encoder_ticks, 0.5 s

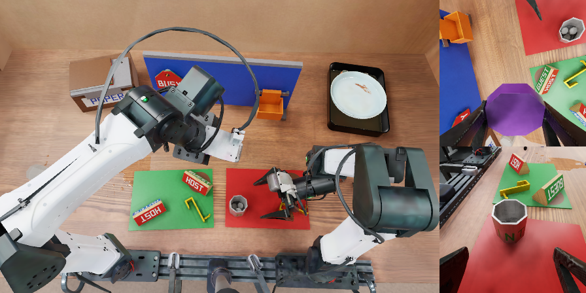R joints -2 99 34 -47 -61 -114, 169 -118 55, -13 88 -45, 99 14 -1, 90. L joints -43 84 84 -67 -1 64, 243 28 239, 30 -27 -91, -90 23 -36, 54. Camera -47 1 799, 45 0 -89, 1 -100 1
2021,3175,2438,1515,1356,747,90,1562,2998,3006,1285,2041,2772,54

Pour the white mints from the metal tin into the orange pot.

2024,3175,2430,1515,1342,739,90,1562,3005,3002,1288,2041,2772,13
